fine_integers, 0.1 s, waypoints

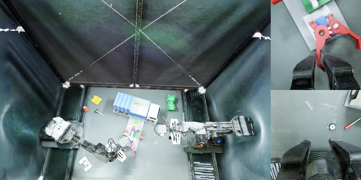R -6 -241 191, 0 17 -98, 100 0 0, 32. L -83 77 65, 38 -32 -87, -65 -76 0, 7. Camera -218 11 1257, 44 -2 -90, 3 -100 3
-597,-24102,19055,-21344,-21256,-1871,3203,-8344,7724,6546,26980,-9932,7263,685

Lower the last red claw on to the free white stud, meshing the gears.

-571,-24095,19068,-21268,-21310,-1933,3161,-8352,7729,6182,26946,-9990,7280,0
